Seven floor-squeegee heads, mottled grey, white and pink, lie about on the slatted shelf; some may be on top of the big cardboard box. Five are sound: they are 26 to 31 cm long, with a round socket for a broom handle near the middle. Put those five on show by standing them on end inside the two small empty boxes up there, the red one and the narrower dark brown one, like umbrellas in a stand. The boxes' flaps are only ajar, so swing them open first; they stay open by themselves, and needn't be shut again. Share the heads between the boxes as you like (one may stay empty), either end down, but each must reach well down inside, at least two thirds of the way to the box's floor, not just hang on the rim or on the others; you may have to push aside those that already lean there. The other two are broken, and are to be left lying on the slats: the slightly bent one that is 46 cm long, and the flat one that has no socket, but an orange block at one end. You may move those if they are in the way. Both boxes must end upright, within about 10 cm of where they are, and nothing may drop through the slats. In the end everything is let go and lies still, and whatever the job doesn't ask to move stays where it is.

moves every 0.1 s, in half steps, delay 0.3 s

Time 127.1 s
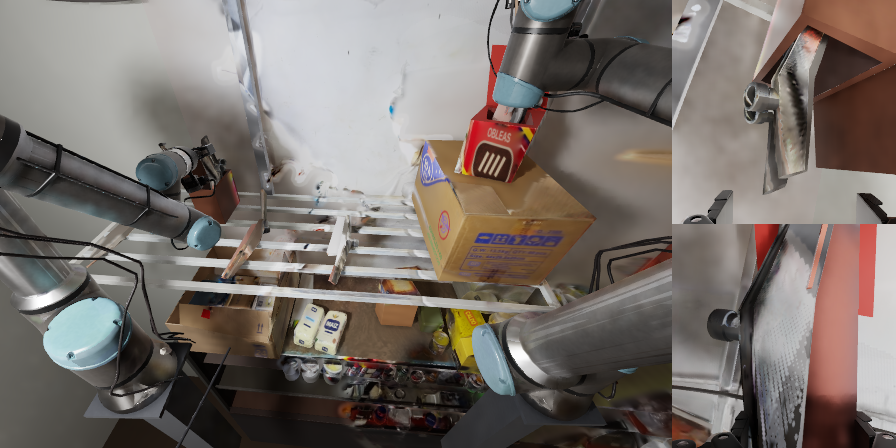C541 R615500436550504586415519549072 L389596458481530594406522474087

R505546507495500504490
R505542507
R505542507495500504490
R505542507
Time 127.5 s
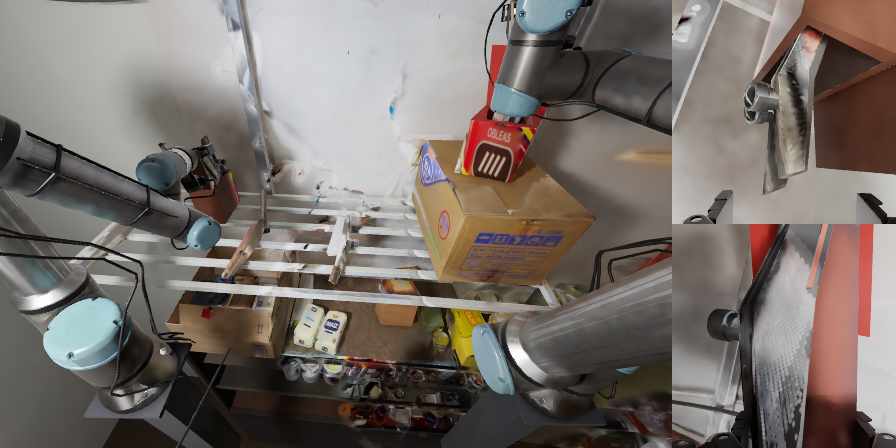C541 R615505437550507586415520548072 L389596458481530594406522474087

R505544507495500504490
R505546507
R503548507495500504490
R504548509
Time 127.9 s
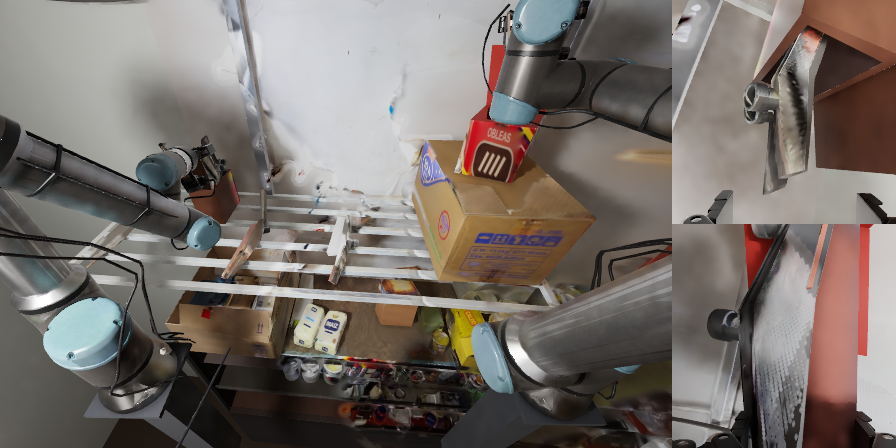C541 R616511438550509586414519548072 L389596458481530594406522474087

R503544507494500502490
R503544507
R505544509494500502490
R505546509
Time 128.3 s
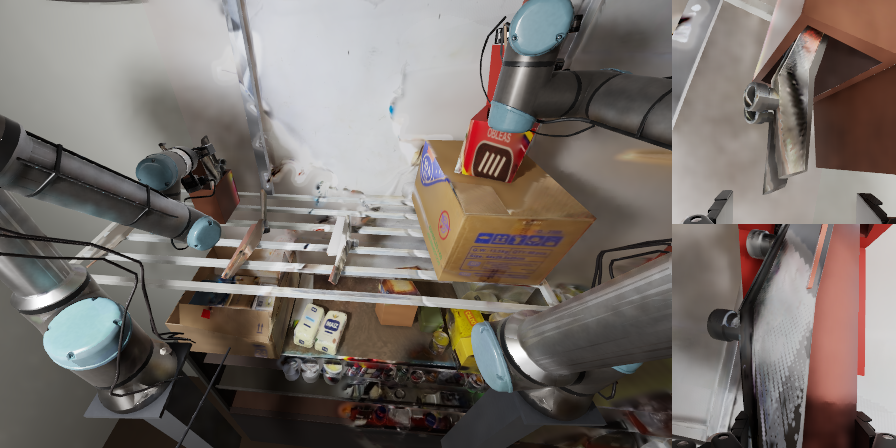C541 R616516439550512586414519547072 L389596458481530594406522474087

R505546509
R504546509497500503490
R504544509
R504542509497500503490
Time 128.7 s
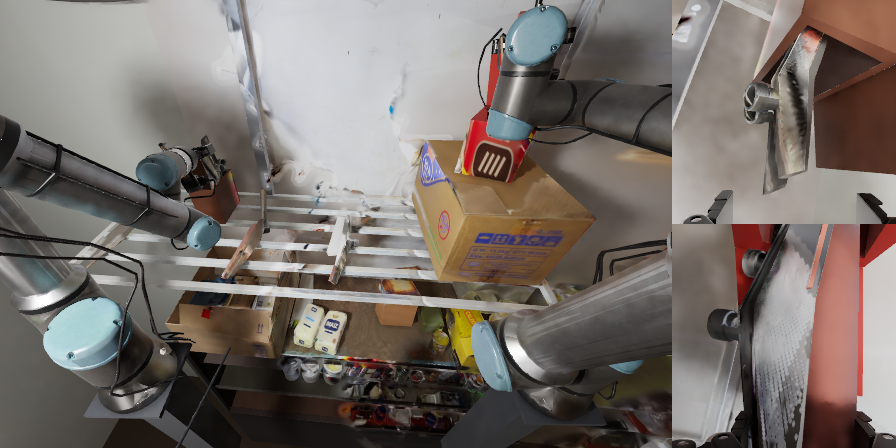C541 R617522440550514586414520547072 L389596458481530594406522474087

R503532507
R502530506
R504526505
R504526505
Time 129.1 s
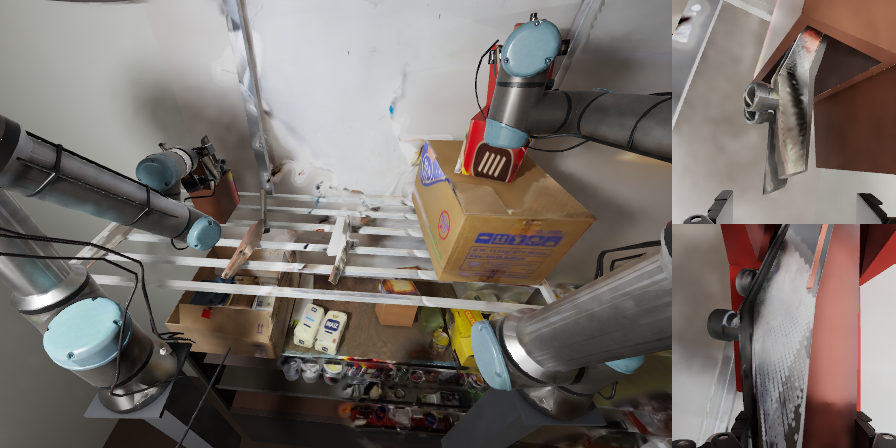C541 R617527441550516585414520547072 L389596458481530594406522474087

R505524507
R503524507
R503522507
R502520506
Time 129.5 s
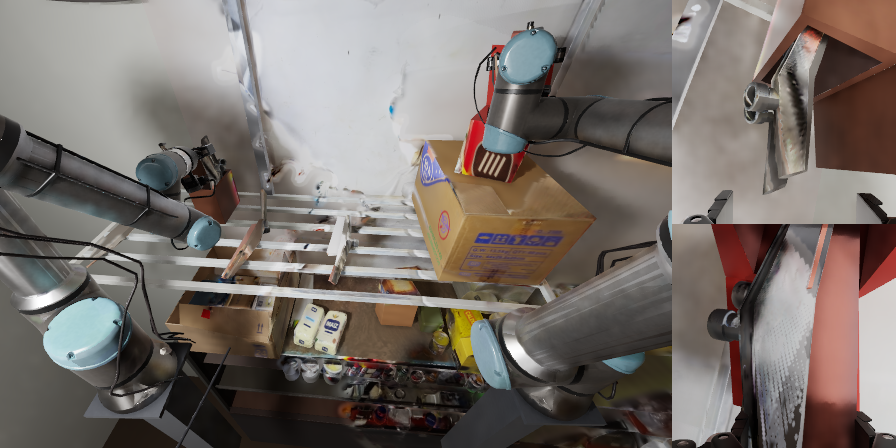C541 R618531442550516585414520546072 L389596458481530594406522474087

R502518506
R501516504
R501514504
R501512504
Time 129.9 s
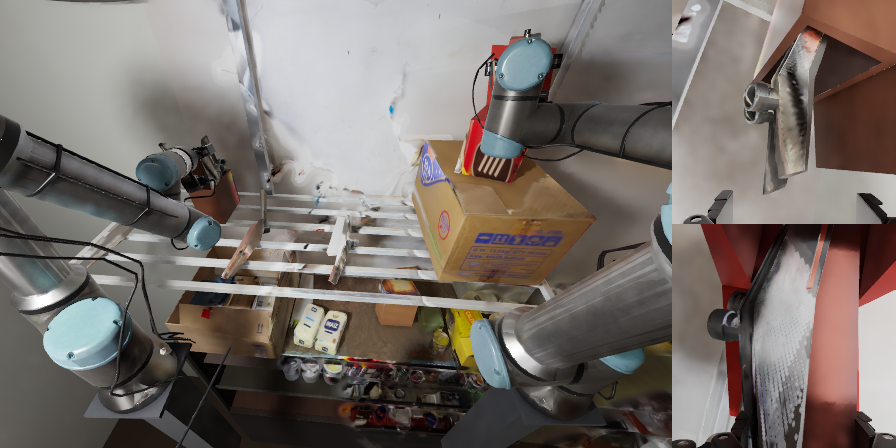C541 R618534443550516585414519546072 L389596458481530594406522474087

R501510504
R503510503
R503508501
R503508501
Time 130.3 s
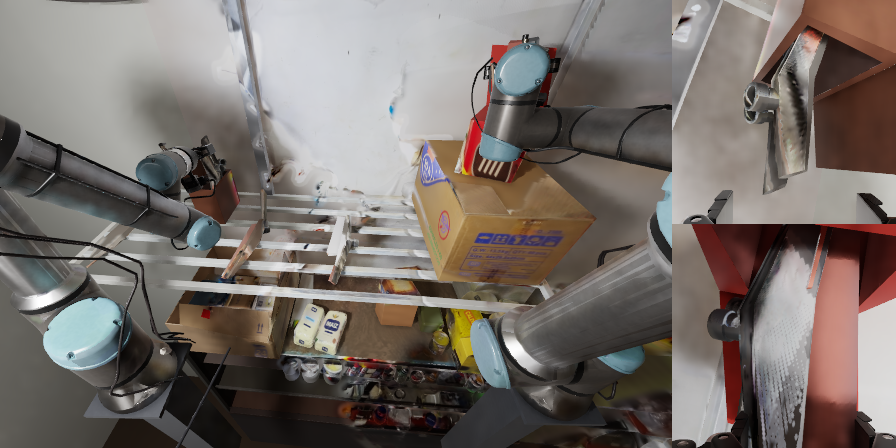C541 R618535443550516585414519546072 L389596458481530594406522474087

R501508502
R501508502498500501490
R501508502
R501508502
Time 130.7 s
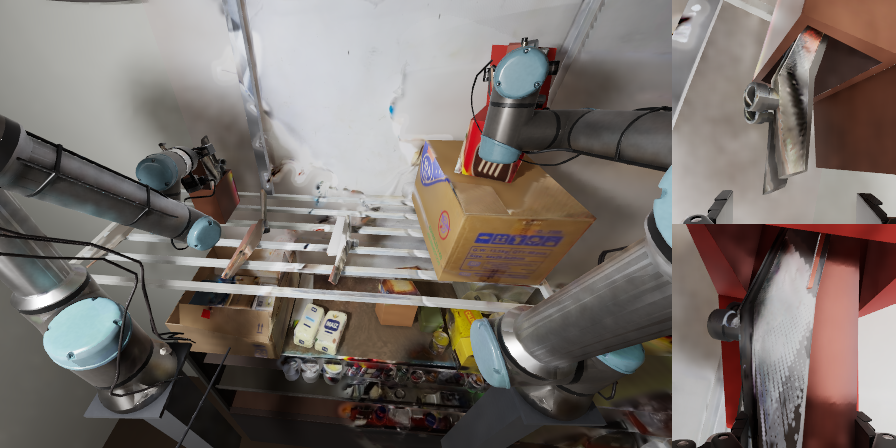C541 R618536443550516585414519546072 L389596458481530594406522474087

R501508504
R501508504
R501508504
R501508502
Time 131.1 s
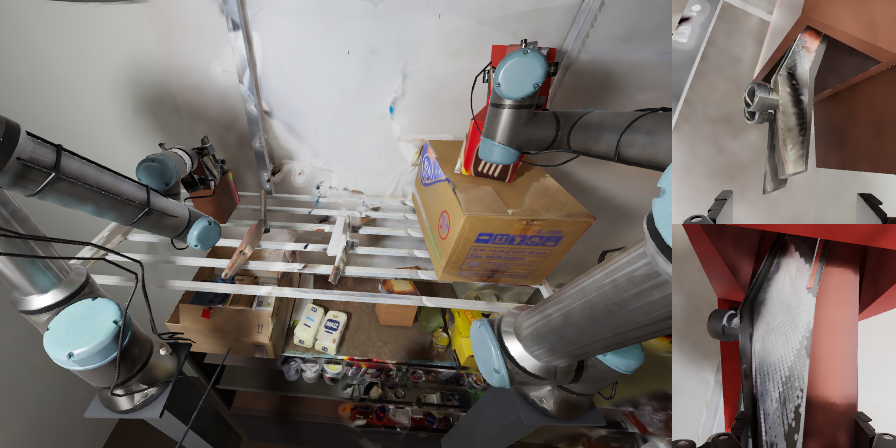C541 R618537444549517585414520546072 L389596458481530594406522474087

R501504502
hold
hold
hold
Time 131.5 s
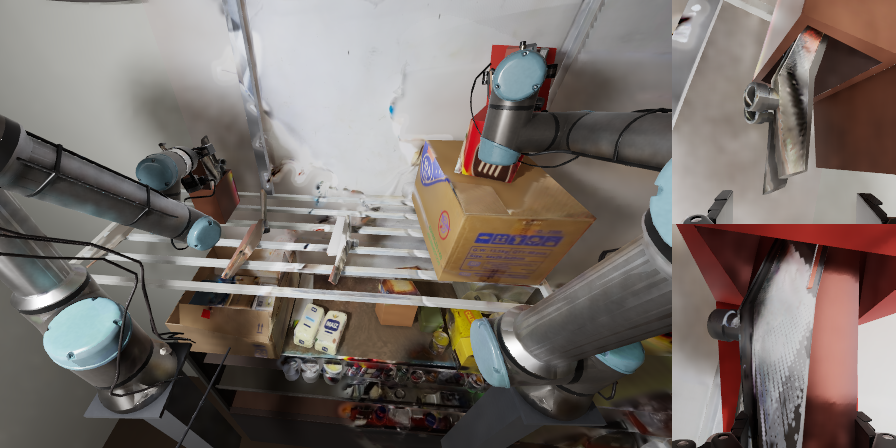C541 R619538444549517585414520546072 L389596458481530594406522474087

hold
R500500500500500500517
R500500500500500500517
R500500500500500500517
R500500500500500500517
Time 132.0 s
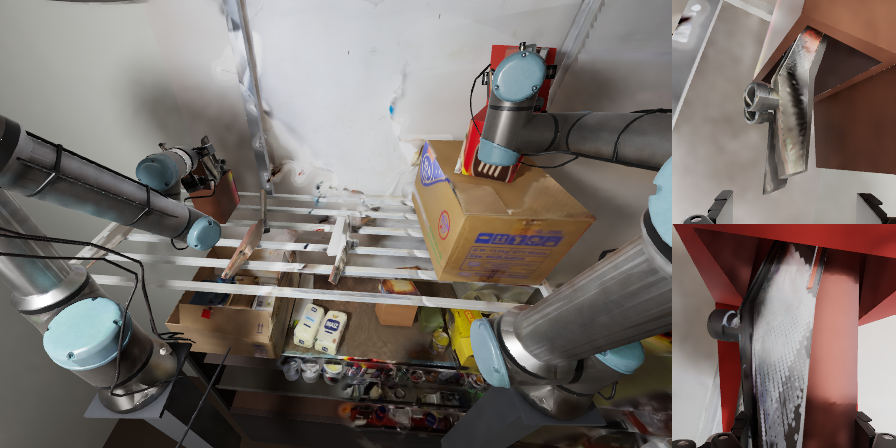C541 R619539444549517585414520546072 L389596458481530594406522474087

R500500500500500500514
hold
R495492491
R489486483
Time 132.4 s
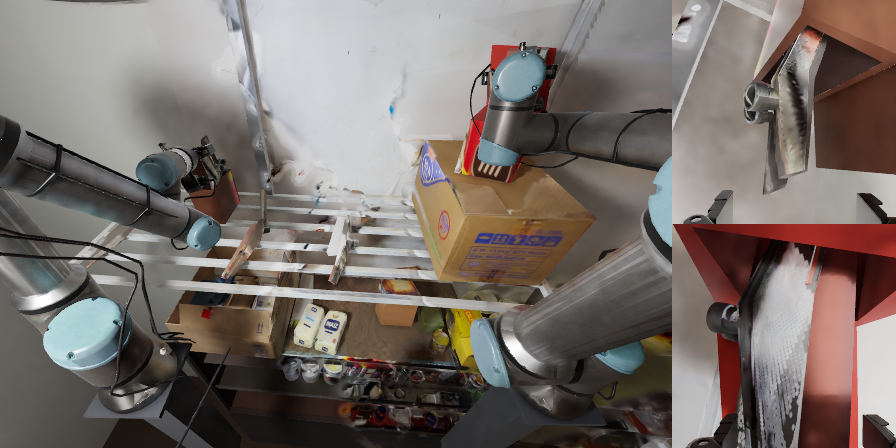C541 R619539444549517585414520546088 L389596458481530594406522474087

R484480474
R481472469
R481470467
R481472469
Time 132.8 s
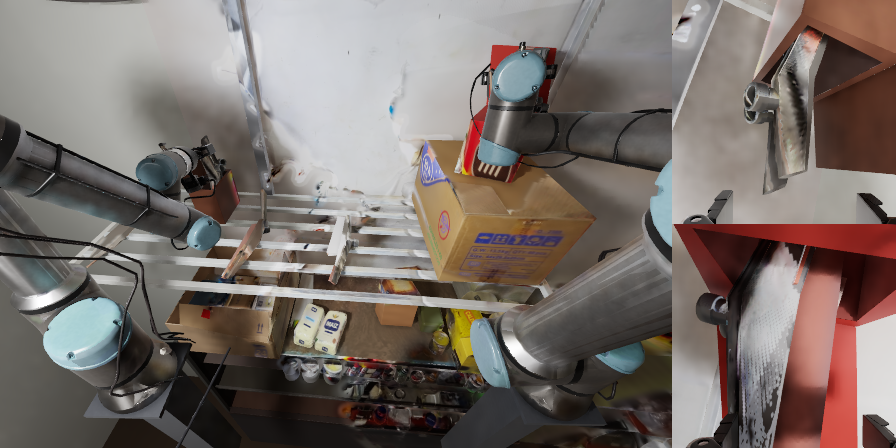C541 R618538443549517585414520546088 L389596458481530594406522474087

R480470471
R478468472
R477466473
R475464473
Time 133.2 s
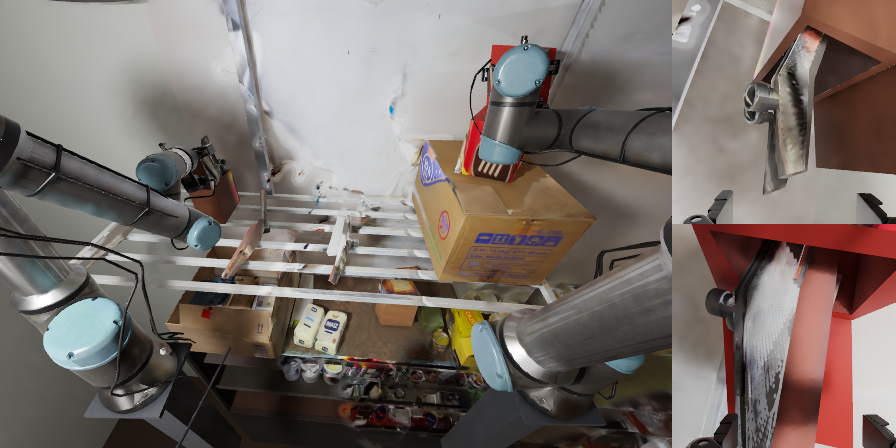C541 R616535440549518585414520546088 L389596458481530594406522474087

R473462474
R476466477
R476466477
R475466475
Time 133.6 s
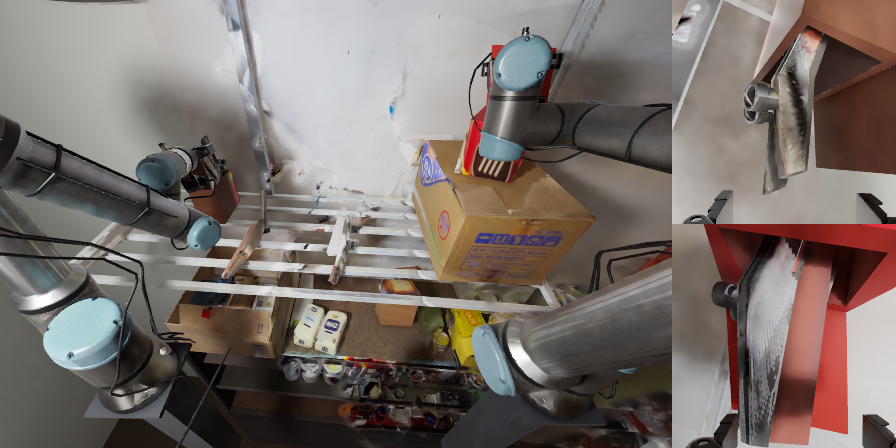C541 R613532437549518585414520546088 L389596458481530594406522474087

R474464476
R473464474
R473462474
R476466477
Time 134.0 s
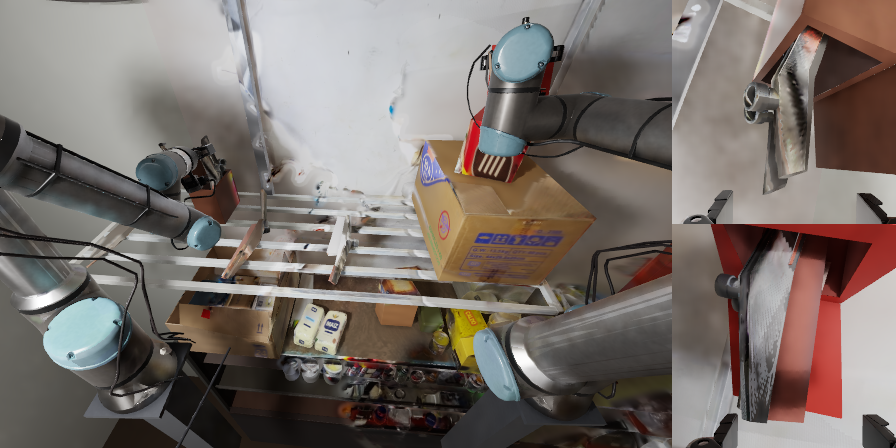C541 R610528434549518585414520546088 L389596458481530594406522474087

R483474483
R489482489
R493488494
R496492495
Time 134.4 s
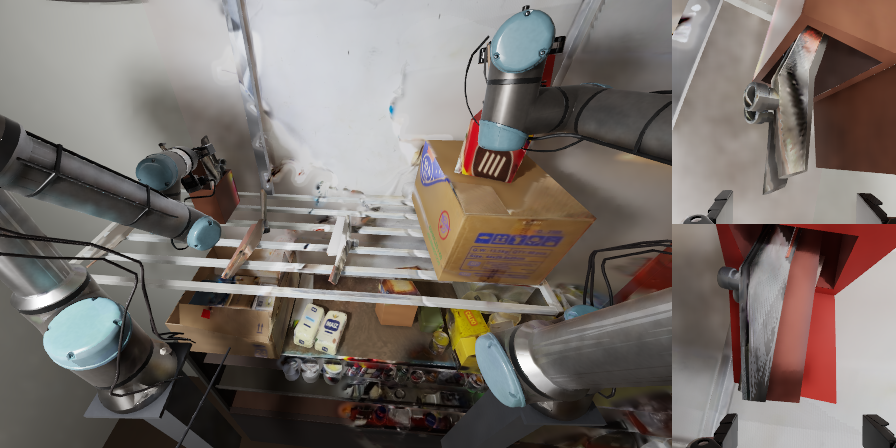C541 R607524431549518585414520546088 L389596458481530594406522474087

R497496497
hold
hold
hold
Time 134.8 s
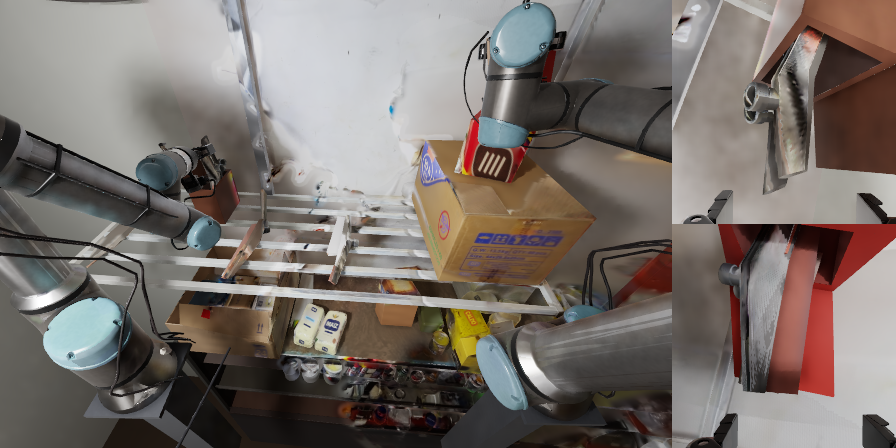C541 R606523430549517585414520546088 L389596458481530594406522474087

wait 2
R495508508498498501500
R476526533493494503500
R444556567481488507500
R405596603468480512500
R362642635455472517500
R381624613461478515500
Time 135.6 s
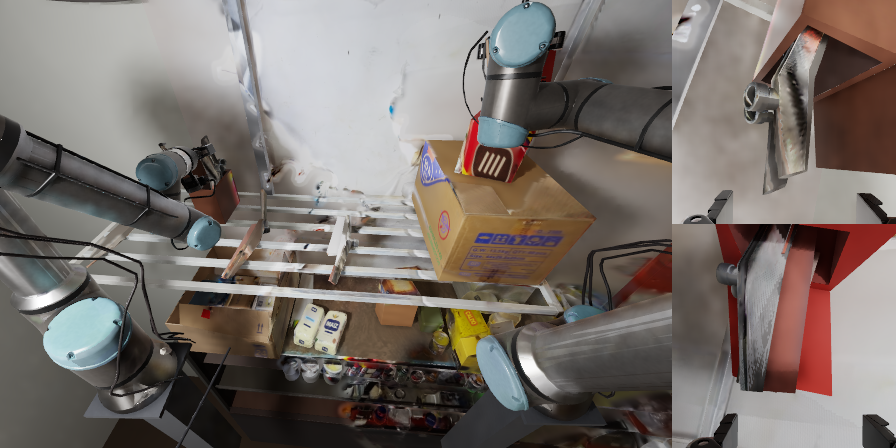C541 R605523431549518585413519545088 L389596458481530594406522474087

R352664622450474520500
R323706620439474526500
R354674593450478520500
R324720588437478525500
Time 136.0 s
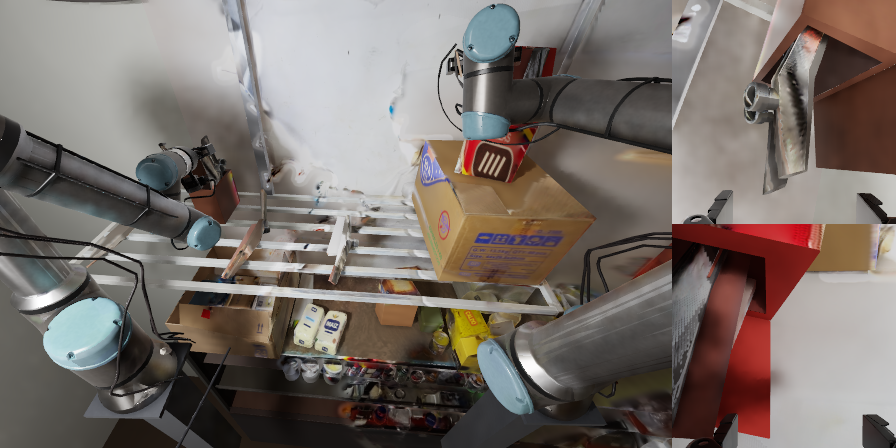C541 R592536445539534586408520534088 L389596458481530594406522474087

R368668558452486519500
R335718549438486522500
R374668529451490517500
R341722515435492521500
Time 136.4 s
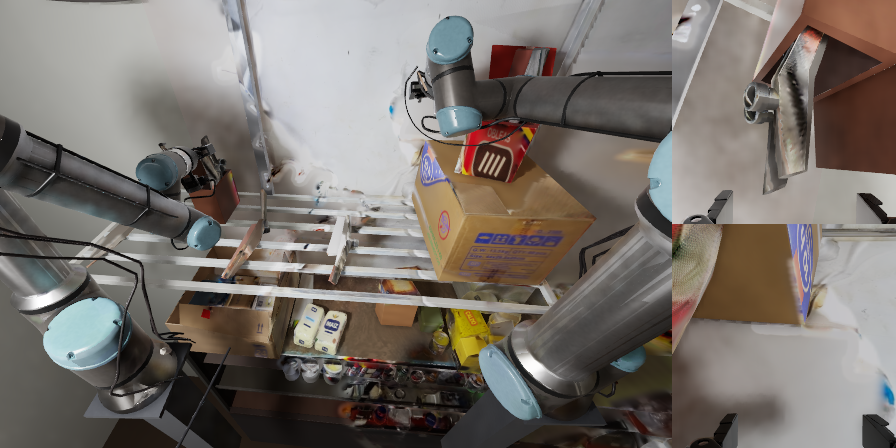C541 R570562459525558577403517519088 L389596458481530594406522474087

R377672505450494515500
R348722484434498517500
R384670483449500513500
R359714458435502515500
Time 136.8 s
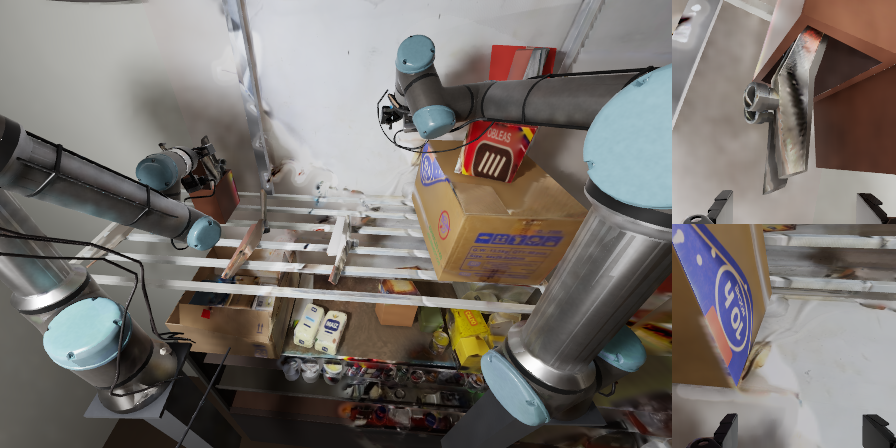C541 R553585462516576562401512511088 L389596458481530594406522474087

R346742429421508513500
R374700435435506510500
R368714409428512507500
R374712390426514503500
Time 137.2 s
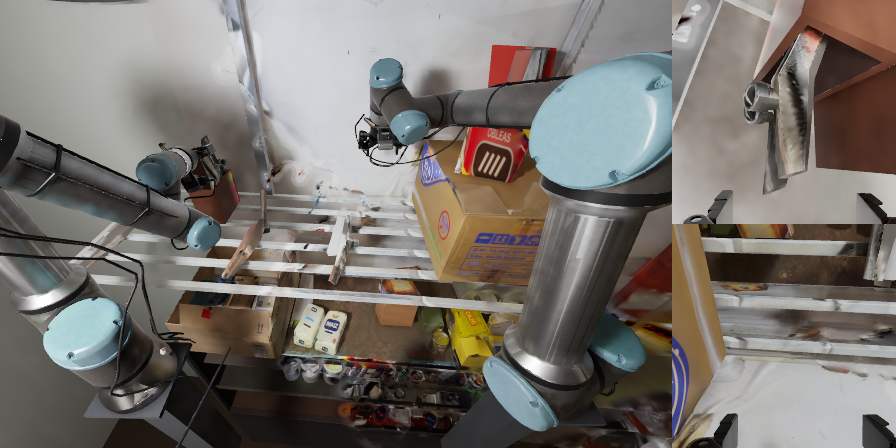C541 R537609460511590541401508508088 L389596458481530594406522474087

R403666409441512502500
R407662399440514500500
R420644398443516496500
R429628401448516494500
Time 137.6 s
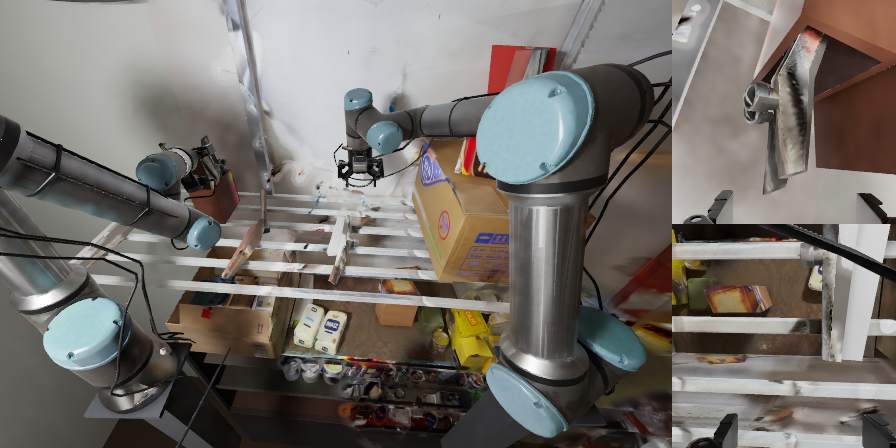C541 R521635449509599512401508510088 L389596458481530594406522474087

R445600418459514494500
R463568444473510496500
R478540466484506498500
R488522481491502499500
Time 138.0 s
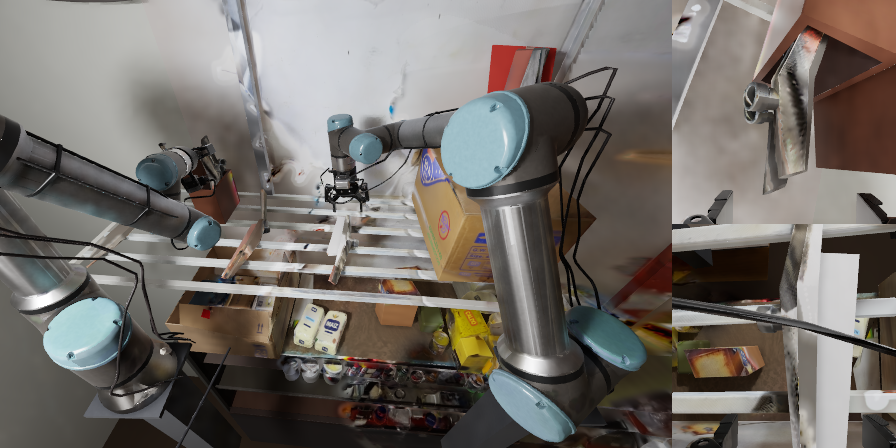C541 R512651437510599489402512514088 L389596458481530594406522474087

R494512490
R498508494
R499506496
R499504498
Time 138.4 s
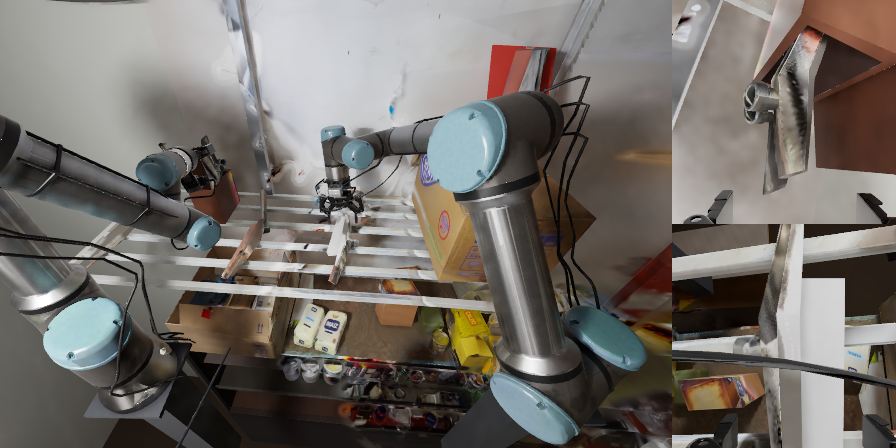C541 R509655433511598483402514516088 L389596458481530594406522474087

hold
hold
hold
hold
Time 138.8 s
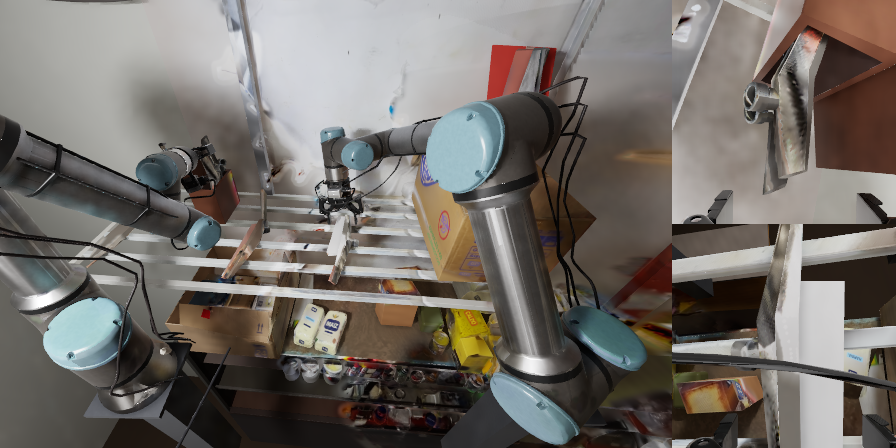C541 R509656433511598482402514516088 L389596458481530594406522474087

hold
R500506500
R502514499
R501520497
R501524497
R501526497499502498500
R501524497
R501522497
R501520497
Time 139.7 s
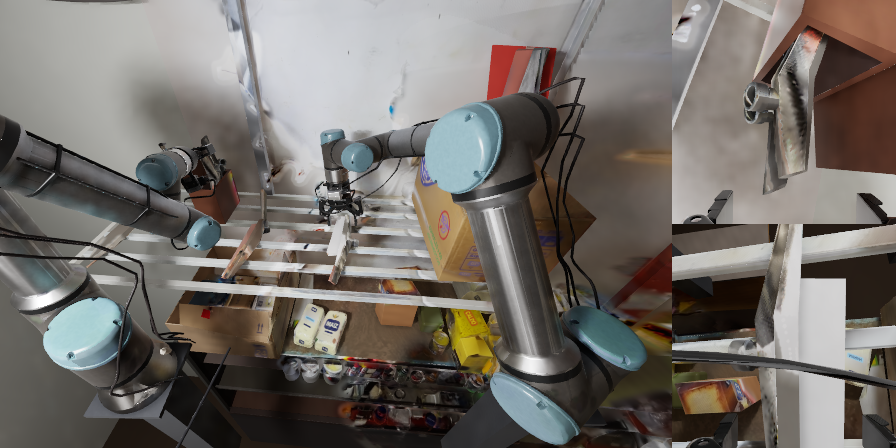C541 R509658433511598482402514515088 L389596458481530594406522474087

R501520497
R501518497
R501516497
R501514497
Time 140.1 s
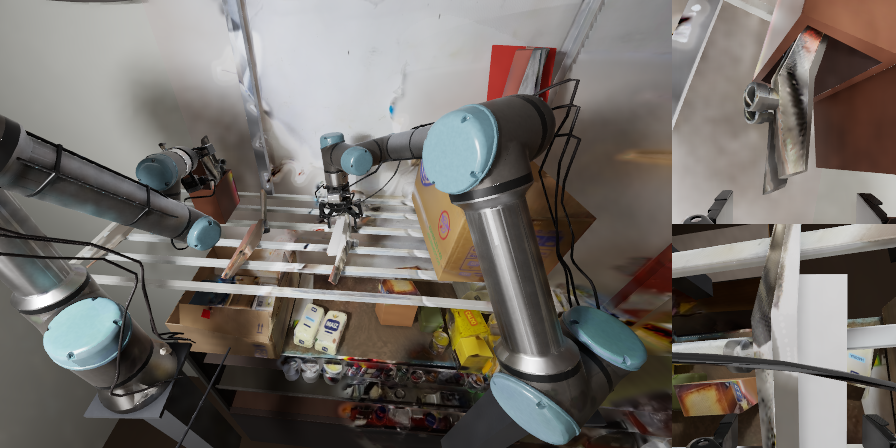C541 R509661433511598482402514516088 L389596458481530594406522474087

R501514497
R502512499
R502512499
R502510499
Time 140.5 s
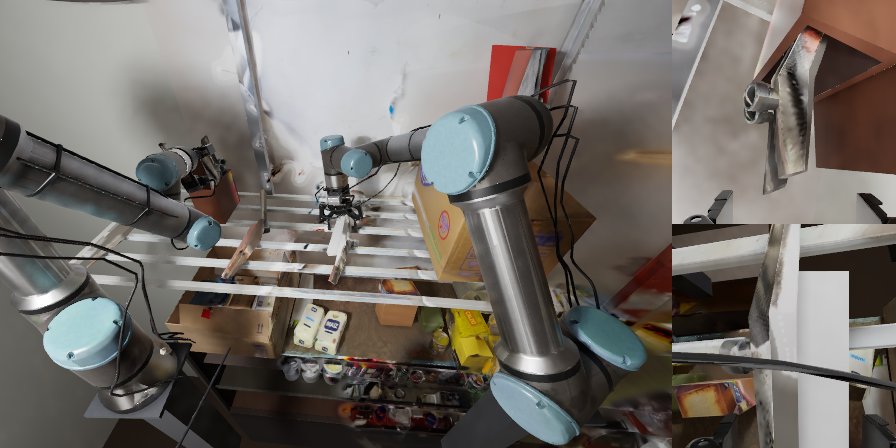C541 R509662432511598482402514516088 L389596458481530594406522474087

R502510499
R502510499
R502510499
R501510497
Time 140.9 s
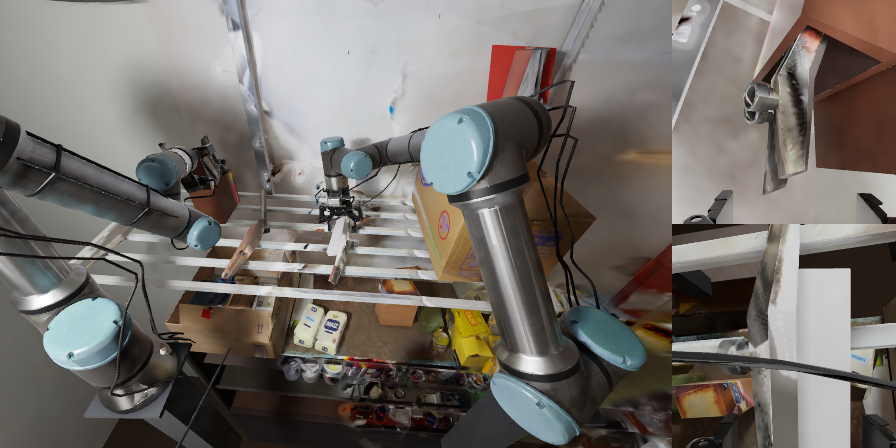C541 R509663432511598482402514516088 L389596458481530594406522474087

R501510497501500497500
R501510497
R499510498
R500508500
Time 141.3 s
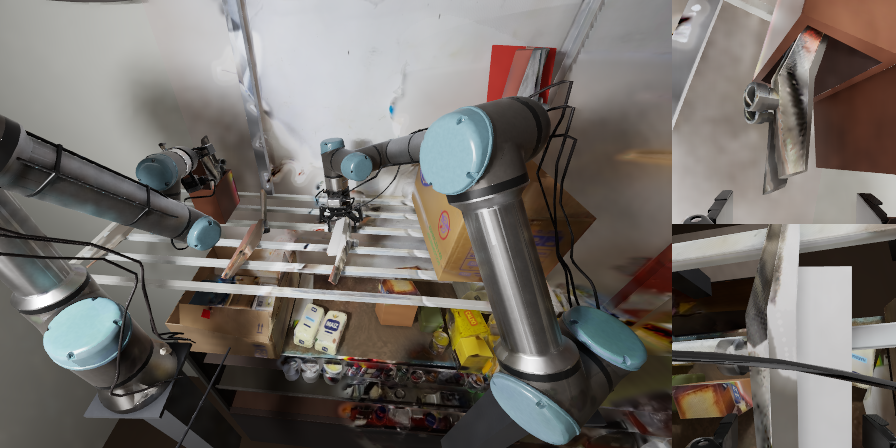C541 R509664432512598482402515516088 L389596458481530594406522474087

R500506500
R500504500
hold
hold
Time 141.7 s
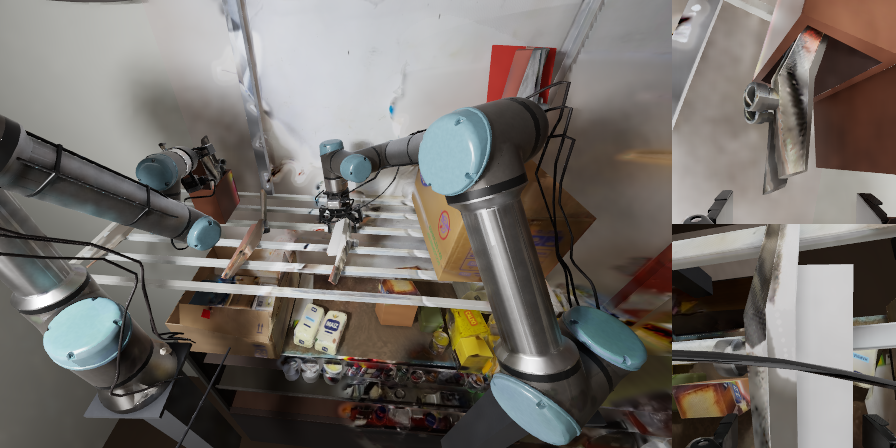C541 R509665432512598482402515516088 L389596458481530594406522474087

hold
R502500499500500500460
R502500499500500500460
R502500499500500500460
hold
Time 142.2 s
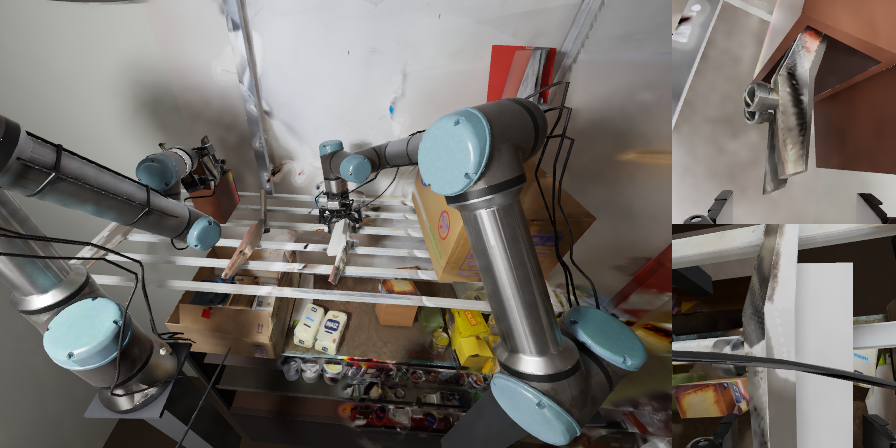C541 R509666432513598482403515516088 L389596458481530594406522474087

R500498500500500500460
R500498500500500500460
R500498500500500500460
R500498500500500500460
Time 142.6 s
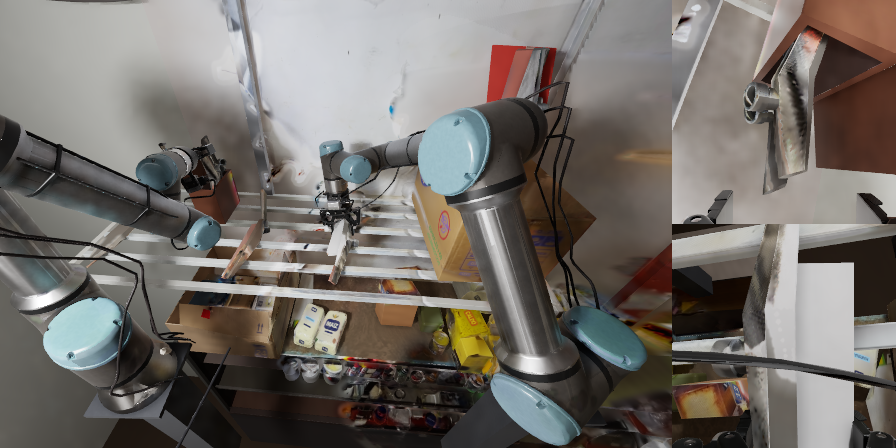C541 R509666432513598482403516516066 L389596458481530594406522474087

hold
R500496500
R500484500
R500472500
R499462503
R499454503
R499452503
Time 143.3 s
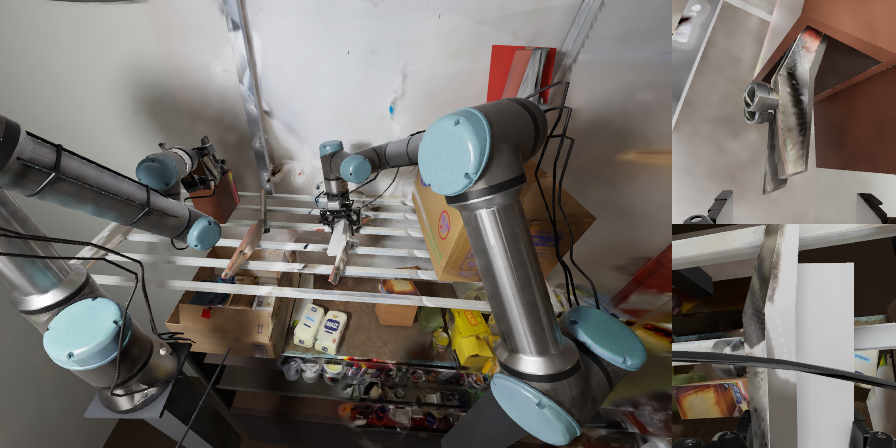C541 R509665432513597482403516516066 L389596458481530594406522474087

R499462503
R499474503
R499484503
R499490503
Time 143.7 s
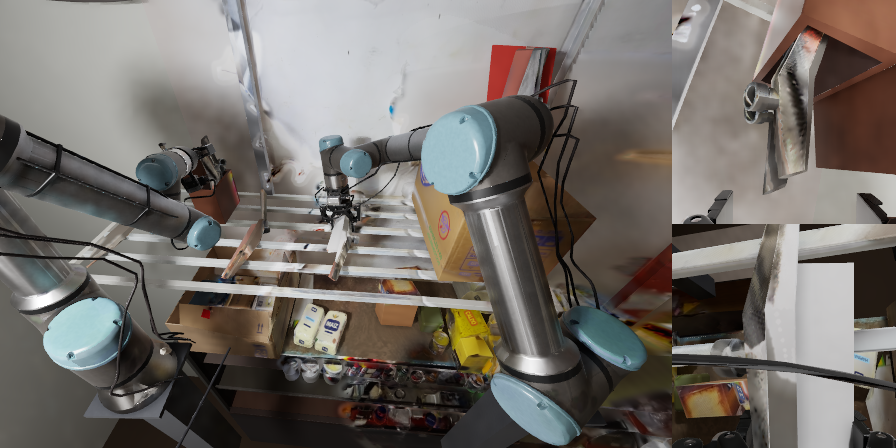C541 R509660432513597482403516516066 L389596458481530594406522474087

R499494503
R499494503
R499496503
hold
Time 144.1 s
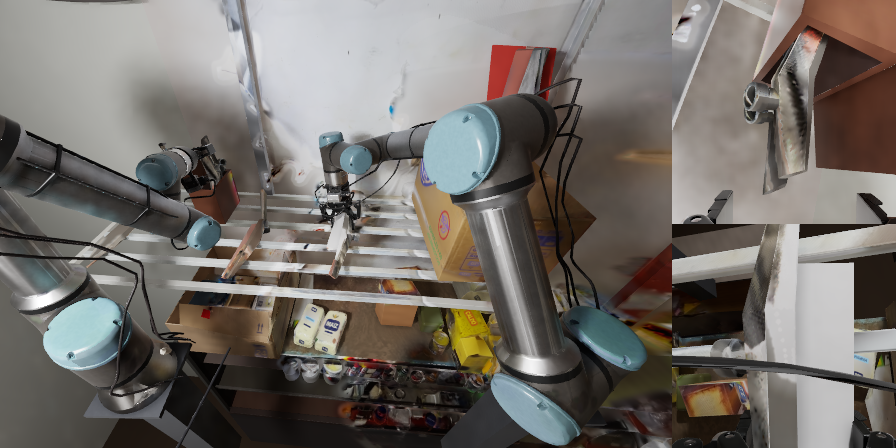C541 R509659432513597482403516516066 L389596458481530594406522474087

hold
hold
hold
hold
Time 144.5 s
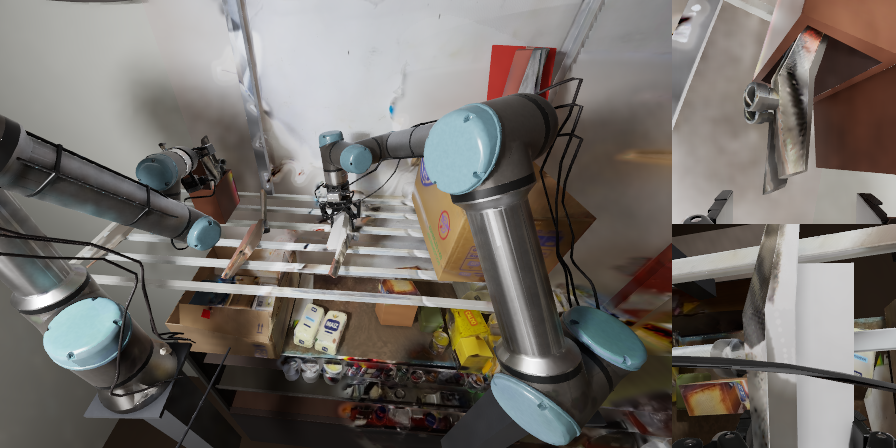C541 R509658432513598482403516516066 L389596458481530594406522474087

R504488509504500500490
R515452533516496502490
R537394567534492506490
R565322601557488508490
R597242630578486506490
R586278606566488504490
R617218609582490500490
R591286574562492500490
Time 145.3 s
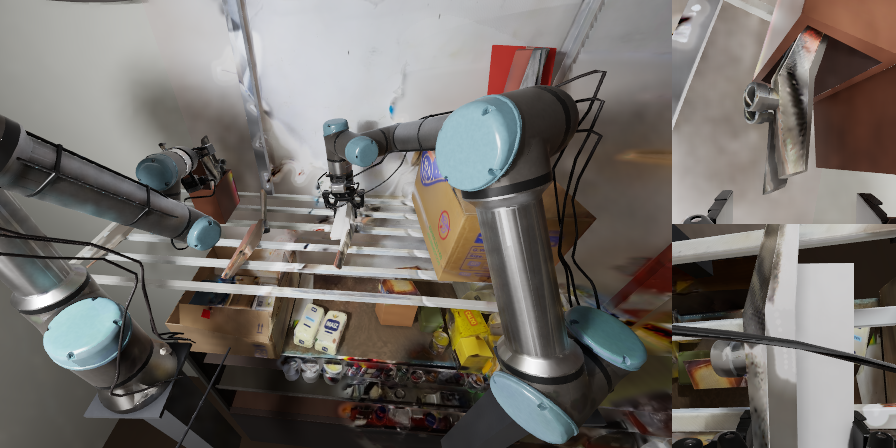C541 R514643441510599499402510515066 L389596458481530594406522474087

R631216572578496496490
R602280548561498496490
R649202535581502492490
R617268519562502493490
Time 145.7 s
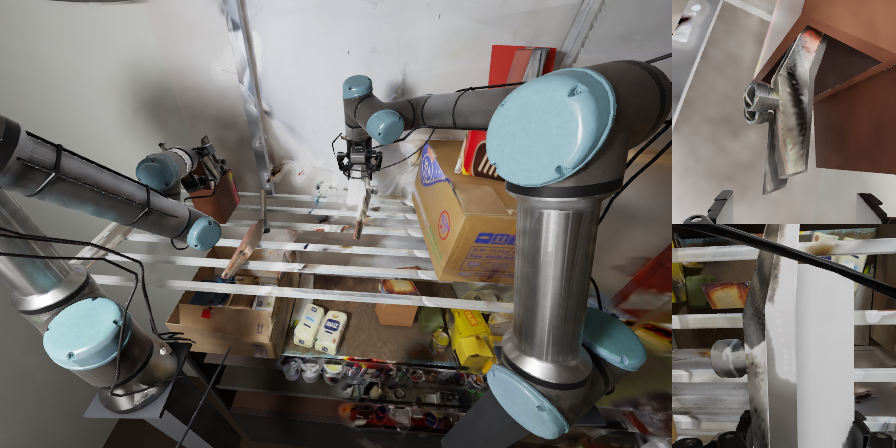C541 R526613454509595530401505513066 L389596458481530594406522474087

R665194494579508489490
R630264488561506491490
R676202451577514487490
R638274453558512490490
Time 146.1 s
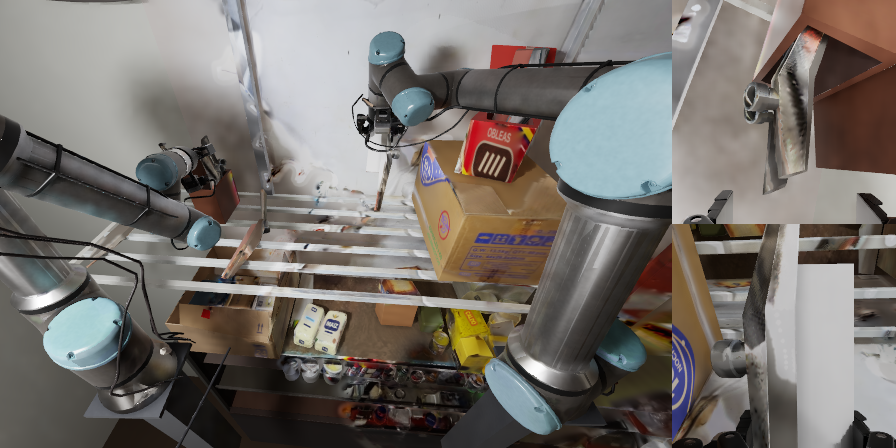C541 R542581458511582556401504515066 L389596458481530594406522474087

R678224412571520485490
R637292423556516489490
R668258381565524485490
R628322403550520489490
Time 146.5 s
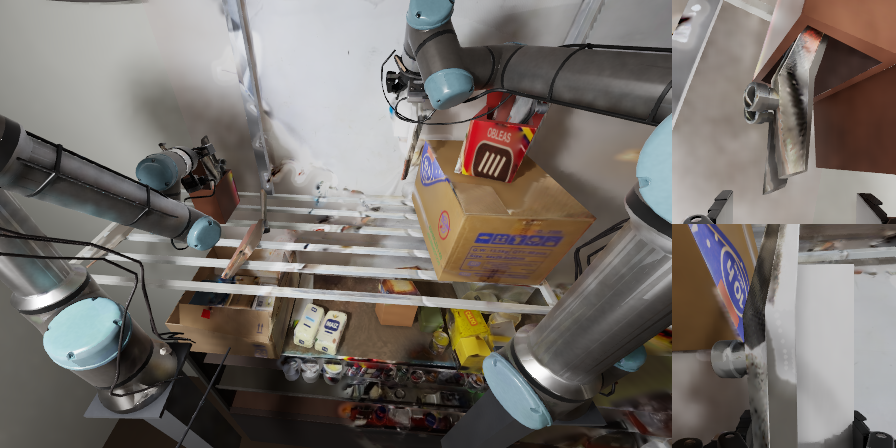C541 R558552455517564575402503519066 L389596458481530594406522474087

R650302367556526489490
R614356396540520493490
R626350372544522492490
R620362368542522492490
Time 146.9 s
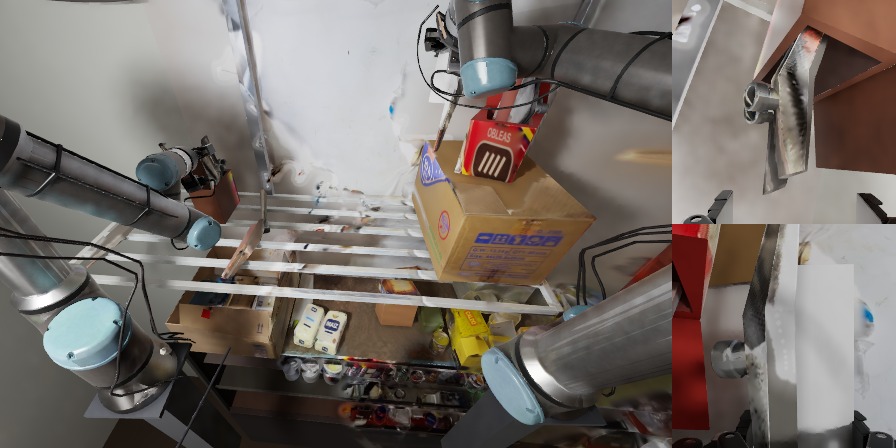C541 R577524444526542587404502528066 L389596458481530594406522474087

R602386381536520493490
R573422412526516494490
R545454444516510496490
R523478472508506499490
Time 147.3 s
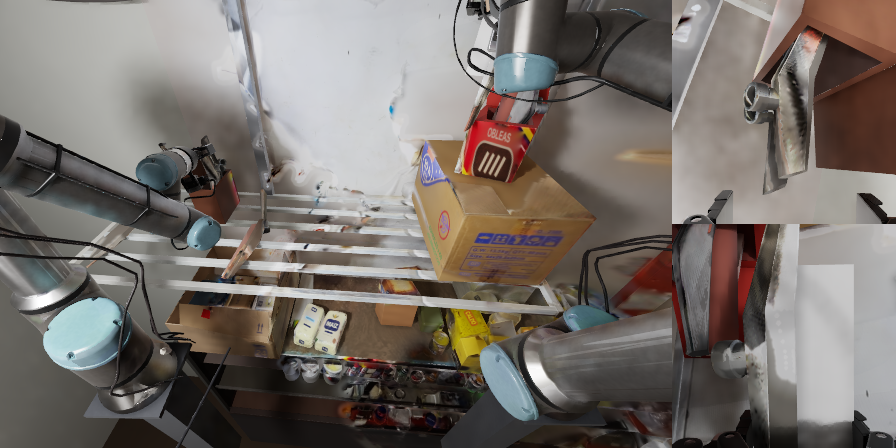C541 R592505429536525590407499537066 L389596458481530594406522474087

R510492487
R505498496
hold
hold
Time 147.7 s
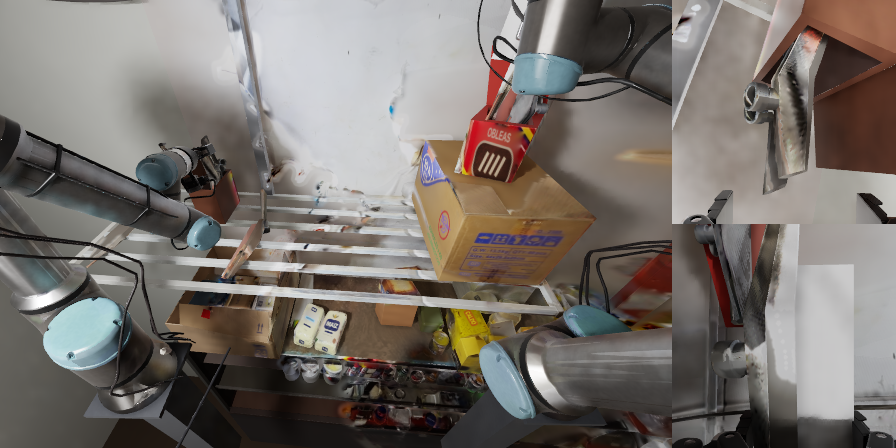C541 R599497420541516590409497542066 L389596458481530594406522474087

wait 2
R522500517499504498490
R577496554502518495490
R634494585505528492490
R651492590506532489490
R624492570507526491490
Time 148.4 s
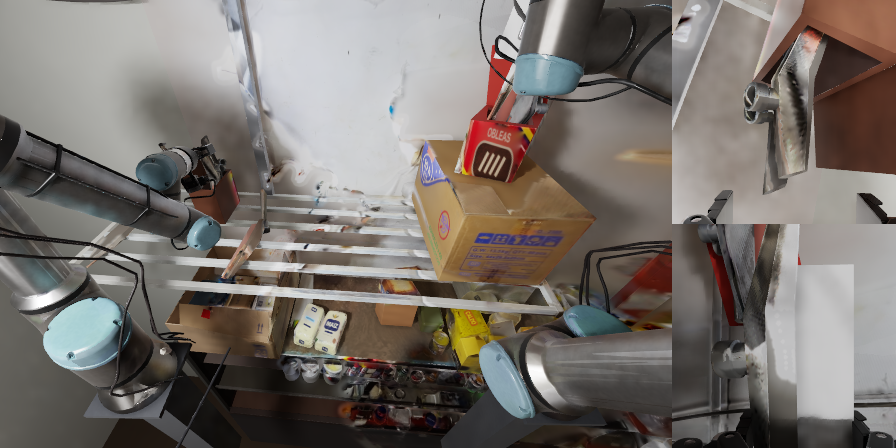C541 R601497421542516589410497543066 L389596458481530594406522474087

R584494545504518494490
R548496524503510497490
R522496513
R511498506
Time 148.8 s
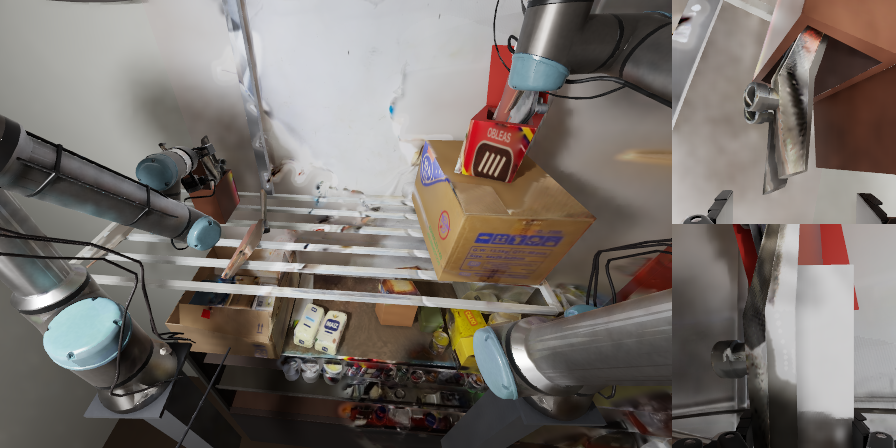C541 R615497430553512584415499553066 L389596458481530594406522474087

R503498503
hold
hold
hold
